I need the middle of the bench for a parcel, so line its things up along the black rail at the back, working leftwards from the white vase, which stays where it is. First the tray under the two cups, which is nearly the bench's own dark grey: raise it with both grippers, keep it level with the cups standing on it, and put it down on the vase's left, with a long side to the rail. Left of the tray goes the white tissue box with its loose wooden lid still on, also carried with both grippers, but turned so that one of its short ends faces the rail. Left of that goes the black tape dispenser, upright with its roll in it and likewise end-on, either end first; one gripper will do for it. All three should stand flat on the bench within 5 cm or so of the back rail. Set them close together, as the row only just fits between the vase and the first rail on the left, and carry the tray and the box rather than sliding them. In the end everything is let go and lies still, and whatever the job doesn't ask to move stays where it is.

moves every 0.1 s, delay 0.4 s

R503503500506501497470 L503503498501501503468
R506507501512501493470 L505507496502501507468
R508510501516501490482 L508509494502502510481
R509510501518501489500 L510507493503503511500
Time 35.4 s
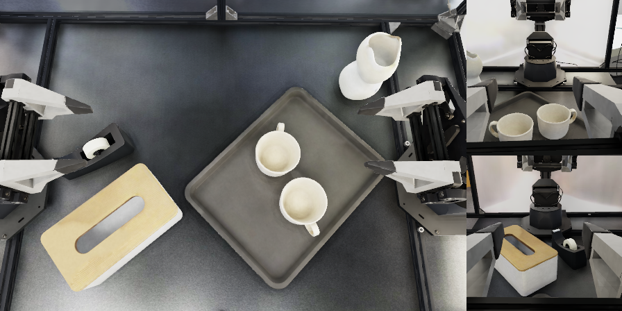C573 R537591283400491498498500600061 L457592284600493502502497400061

R510508503519501489500 L511506491503504511500
R510506504519500489500 L512506491503503511500
R510506504519500489500 L512507491503504511500
R510507505519499489500 L512507491504504510500
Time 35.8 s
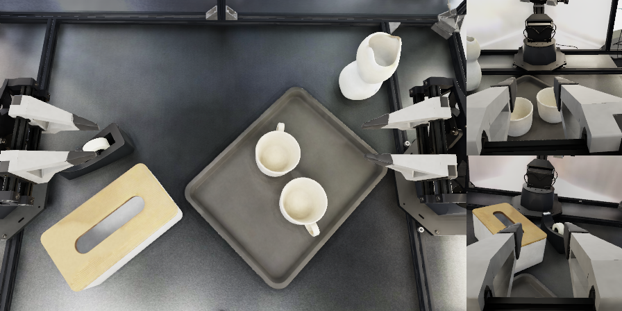C573 R540595283400501498498484599032 L459596283600503501501499400030

R511507505519498489500 L512508490504504510500
R511507505518498489500 L512508490504504510500
R512508505516497489500 L512508490505504511500
R512509505516497489500 L512509490505505511500
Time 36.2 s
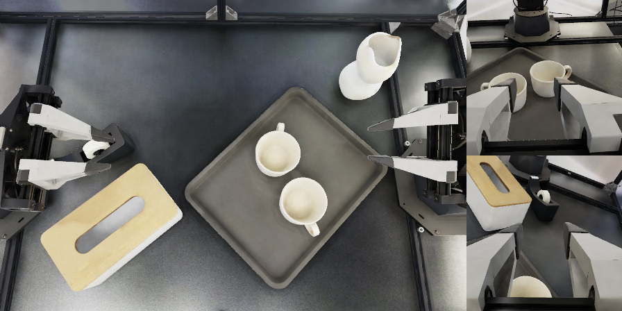C573 R543600284401517500494460591032 L462601280598519498498501400030

R512510506516497489500 L512510490504505510500
R511510505516496488500 L512510490504504510500
R512511506516495488500 L512510490503504510500
R512512507516495488500 L512510489504504510500
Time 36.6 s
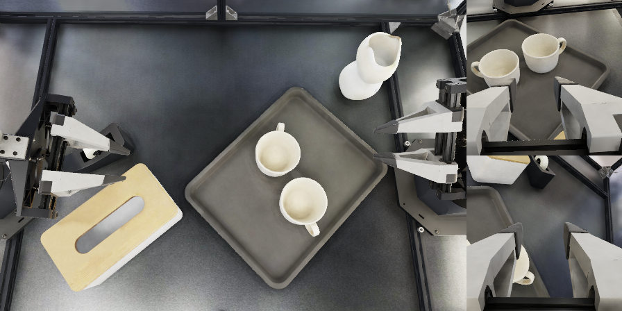C573 R548606285405531503483439578032 L466607278594534495493505400030

R512513507515495488500 L513510489505504510500
R512513505515494487500 L512511489505505510500
R512513506515493487500 L512511490505505510500
R513513507514493487500 L512512491505504510500
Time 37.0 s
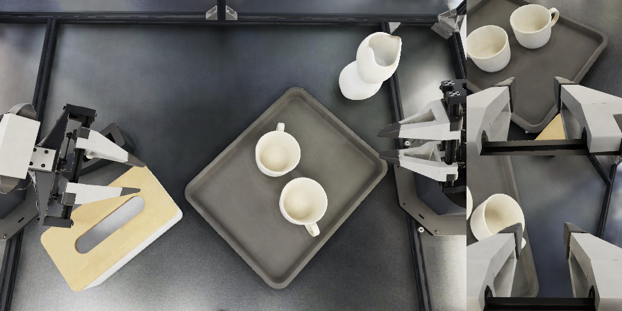C573 R553612288411545507467427560032 L469614275588548493488508401030

R513515508513493486500 L513512489506504510500
R512516507513493486500 L513512489507504510500
R512517506512492485500 L512512490507504510500
R512519505512490484500 L512512490507504510500
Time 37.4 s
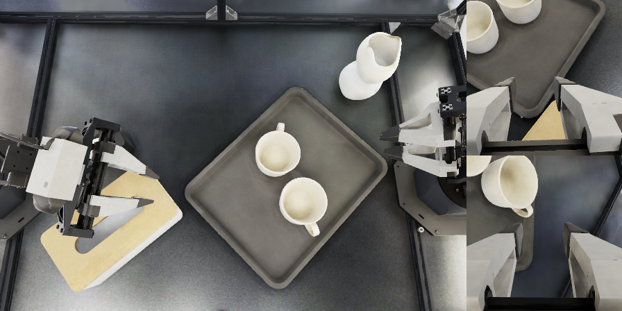C573 R557619290419558510449423540032 L473621272579561492482511402030

R512520506511490483500 L512512490508504510500
R513521508510490483500 L512513491508504510500
R513522507509489483500 L512513491509504510500
R513522507508490483500 L512513491509504510500
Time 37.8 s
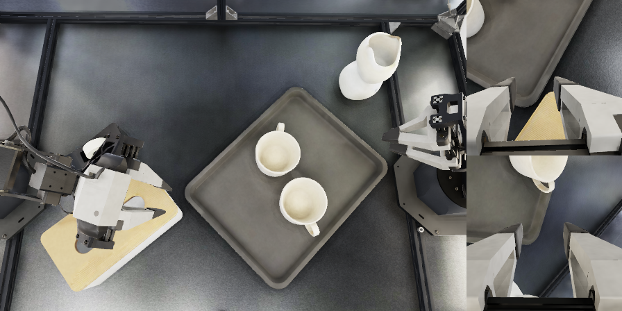C573 R563626292430570514433429520032 L476629269568574495475516404030

R513524506507489482500 L511512491509505510500
R513526505506487481500 L511512491509505510500
R514526506505487481500 L511511492510505510500
R514525506504487481500 L511511492511506509500
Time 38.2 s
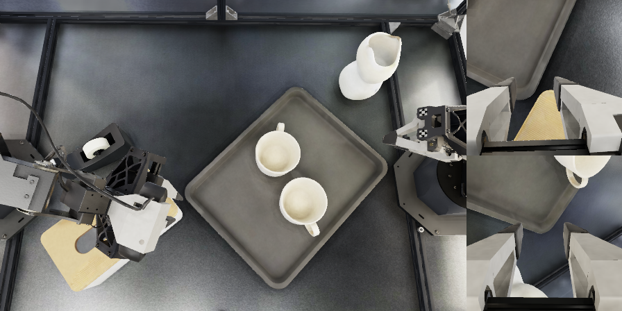C573 R567633295443580516419442499032 L479637267555584500468521408030

R513524505503486482500 L510510493511506509500
R512523504502485482500 L510509494511506509500
R512522504501485482500 L509507495511506509500
R511522503499485482500 L509506495511506509500
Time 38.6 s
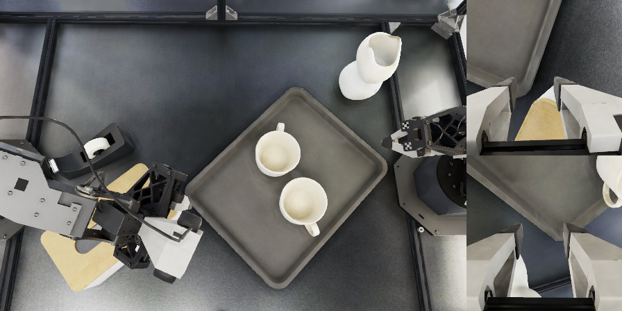C573 R572641298458589516410462479032 L482645264541591508460526412030

R510519502498484483500 L508505495510506509500
R508517502498483484500 L508503496510506509500
R505510502498490490500 L506497497506505505500
R503507502497489491500 L506496497506504505500
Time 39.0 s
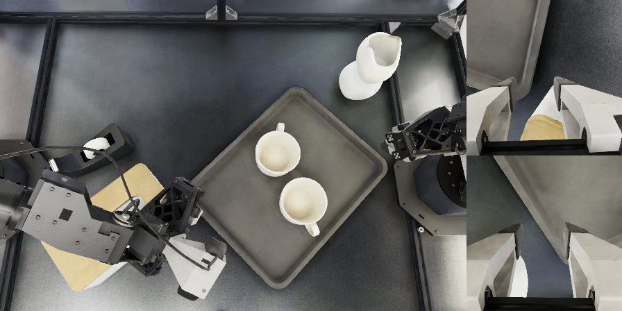C573 R575648299474596513411482459032 L484653263528594518450530419030

R502506502497487490500 L506496498507504505500
R501505501497490492500 L506495497506504503500
R501505500498493494500 L506494498504503501500
R500505500498494496500 L506495499503503501500
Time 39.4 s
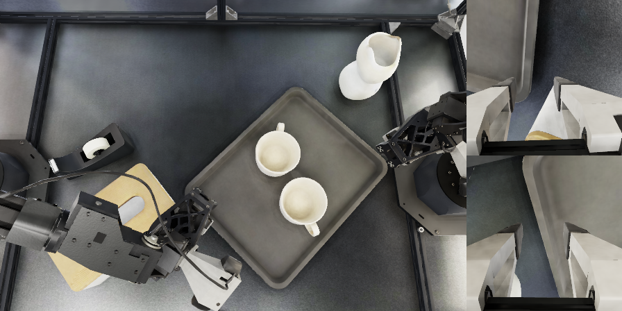C573 R578654300489599508418495443032 L485657263517595527442532425030

R500506500498494496500 L506496500502503501500
R500507501498494496500 L506496499502503501500
R499505501499496497500 L506493499
R499502501 L505490499
